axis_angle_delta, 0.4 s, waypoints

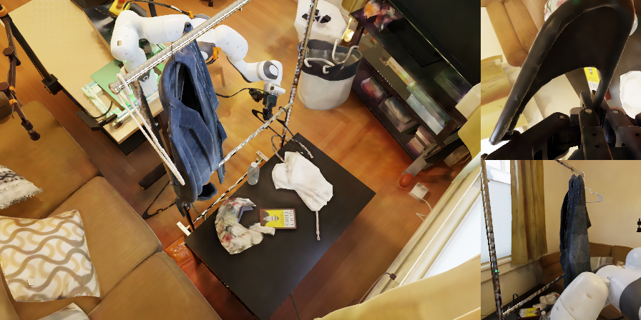R 585 322 226, 55 -76 -34, 1 41 -91, 7. Camera 1223 -482 1827, -33 32 -89, 69 72 0

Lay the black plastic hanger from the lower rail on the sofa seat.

position: 4.7 -4.4 0.9; rotation: 0.25 0.11 0.96 2.4; gripper: 0.0
